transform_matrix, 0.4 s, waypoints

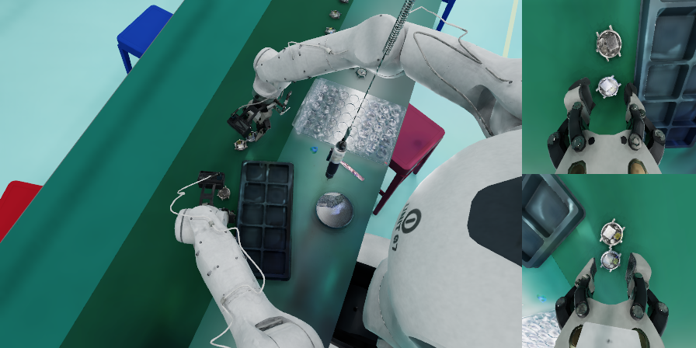R 515 -304 23, 14 39 -91, 94 -33 0, 55. L 485 -26 21, 14 -39 -91, -94 -34 0, 55. Camera 258 186 962, 16 -37 -92, -91 -41 0
right matrix: 0.300 0.943 0.143 0.515 0.857 -0.332 0.394 -0.304 0.419 0.005 -0.908 0.023; gripper: 0.055
left matrix: 0.310 -0.941 0.137 0.485 -0.857 -0.339 -0.387 -0.026 0.411 0.003 -0.912 0.021; gripper: 0.055

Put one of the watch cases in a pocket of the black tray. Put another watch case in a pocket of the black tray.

right matrix: 0.307 0.941 0.139 0.512 0.859 -0.337 0.386 -0.305 0.410 0.001 -0.912 0.014; gripper: 0.000
left matrix: 0.314 -0.939 0.139 0.485 -0.856 -0.343 -0.386 -0.025 0.411 0.002 -0.912 0.014; gripper: 0.000
